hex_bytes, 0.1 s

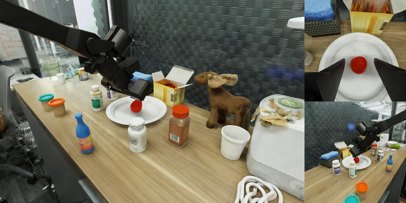R -61 239 527, 41 77 49, 77 0 -64, 60. Camera 308, 0 45 90, 100 1 0

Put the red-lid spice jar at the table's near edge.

86181D73E80180C8154DB
